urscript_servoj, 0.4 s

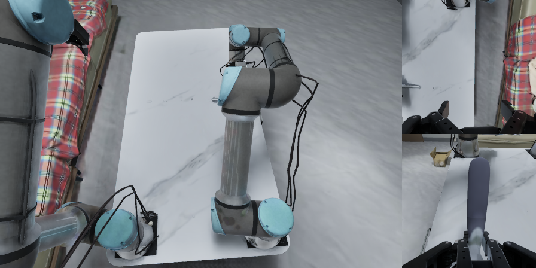R joints 81 -45 59 -64 -96 -6, 593 -232 99, -66 0 -75, 0 100 0, 25. L joints 75 -109 74 -71 -86 -14, 378 306 568, 29 0 -96, 0 100 0, 88. Camera -138 -11 961, 52 -3 -85, -7 -100 -1
servoj([1.4216, -0.7789, 1.0301, -1.1104, -1.6717, -0.1114]) # right
rq_move(181) # right
servoj([1.3150, -1.9037, 1.2834, -1.2369, -1.4966, -0.2485]) # left
rq_move(0) # left

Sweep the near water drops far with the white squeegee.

servoj([1.4230, -0.7857, 1.0444, -1.1269, -1.6686, -0.1119]) # right
rq_move(254) # right
